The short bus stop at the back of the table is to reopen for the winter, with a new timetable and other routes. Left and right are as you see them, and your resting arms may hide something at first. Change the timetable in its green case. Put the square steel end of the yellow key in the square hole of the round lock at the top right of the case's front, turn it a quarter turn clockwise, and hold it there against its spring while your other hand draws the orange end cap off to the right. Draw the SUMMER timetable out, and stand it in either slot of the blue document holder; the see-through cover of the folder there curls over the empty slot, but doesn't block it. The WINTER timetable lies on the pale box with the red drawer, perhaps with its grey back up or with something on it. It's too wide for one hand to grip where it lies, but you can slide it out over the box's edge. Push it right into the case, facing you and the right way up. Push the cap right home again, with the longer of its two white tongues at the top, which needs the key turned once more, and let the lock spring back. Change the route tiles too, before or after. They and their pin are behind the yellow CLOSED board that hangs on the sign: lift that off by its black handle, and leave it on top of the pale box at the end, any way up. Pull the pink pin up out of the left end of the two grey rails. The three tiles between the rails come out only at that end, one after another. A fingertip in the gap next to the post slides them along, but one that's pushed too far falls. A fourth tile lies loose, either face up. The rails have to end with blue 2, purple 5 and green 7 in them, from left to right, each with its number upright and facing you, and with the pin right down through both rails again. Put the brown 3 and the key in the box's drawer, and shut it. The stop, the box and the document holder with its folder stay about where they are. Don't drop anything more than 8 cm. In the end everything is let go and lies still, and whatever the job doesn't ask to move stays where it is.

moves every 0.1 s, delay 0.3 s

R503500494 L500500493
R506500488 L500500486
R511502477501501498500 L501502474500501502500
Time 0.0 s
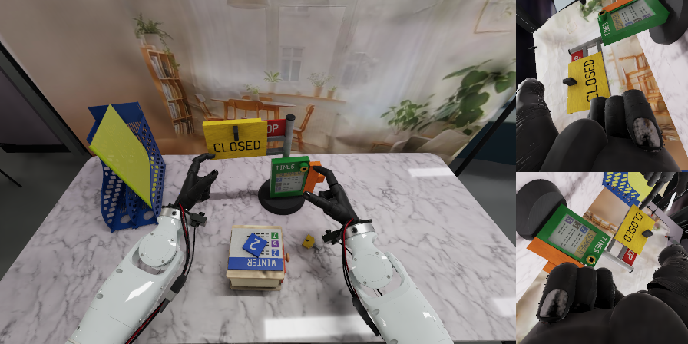C548 R532625347413473540461491409092e580617219 L471618355583461540470530591094e418620229

R514505469501501495500 L501503466501502504500
R511506471500501495500 L501504469500502504500
R506512476501502490493 L503505480502504509495
R503519476503503484493 L506506487503507515495
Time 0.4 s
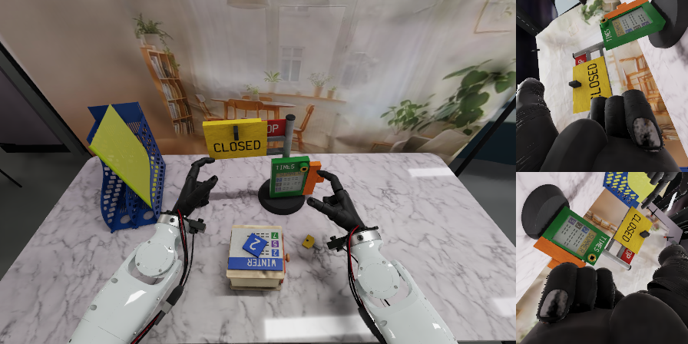C548 R535626341412474541460492409092e581615214 L472617348584462539471528591094e416619224

R502523475503503482493 L507507490504509517500
R501524475503504482500 L508506491504509518500
R500524475503504482493 L508506491504509518500
R500524475503503483495 L508505491504509517500
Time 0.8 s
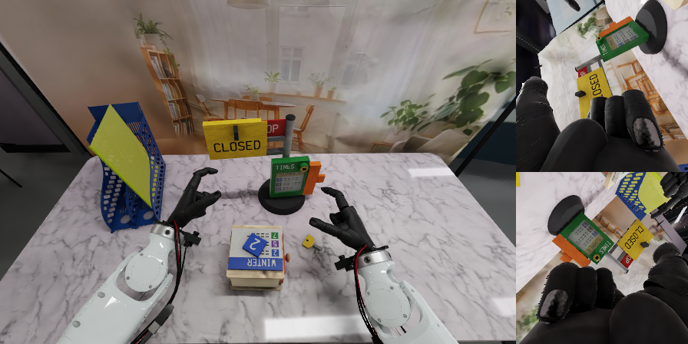C548 R538630332411486543457501410086e584612206 L473619341590472533473523593090e411616219

R500523476502503482500 L508506492504509517494
R501523477501504482500 L508506492505509517494
R502521479500504482495 L508505492505509518500
R503520482499504482495 L508505492504510518500
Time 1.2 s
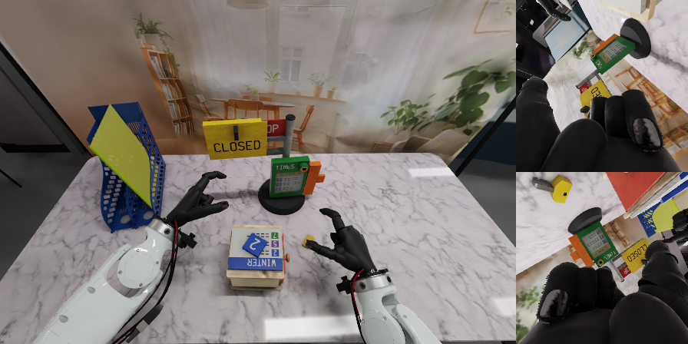C548 R539641322413510548455521413076e585608198 L476623337598497519481511598088e403612222

R504517485498504482495 L509504492504510517500
R505515488496504483500 L508505492505509517500
R506512492494504483500 L509505491505509517494
R507509496493504483500 L508505491504509517494
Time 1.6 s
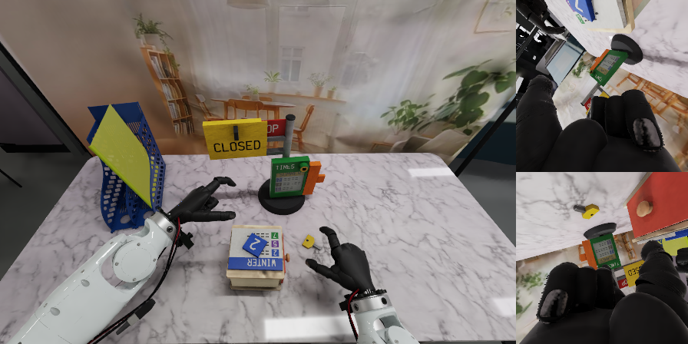C548 R541650315422533553457533416070e585605193 L480625333598521506493502600084e398608226

R508505501491504485495 L508505492504509517500
R509504504490505486495 L508505492505509518500
R510499509489505486495 L509504492505509517500
R510497512488505487500 L510503492504509517500
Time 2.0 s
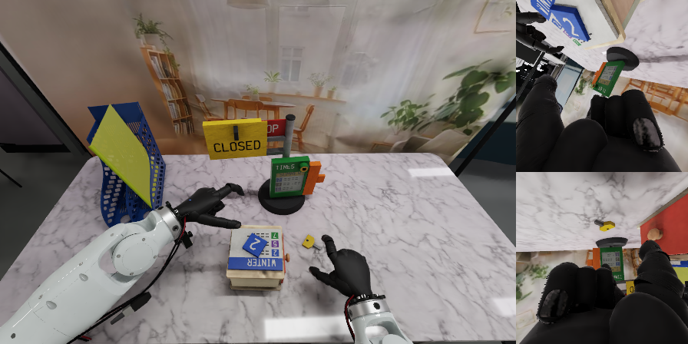C548 R544654312435553554460537416068e585603191 L482628330591541497504497600078e394605230

R511492516488506489500 L509504492504509517494
R511492517487506489500 L509503492505509517494
R511491519487505489500 L509504492505509517500
R510491520488505490500 L510504492505509517500
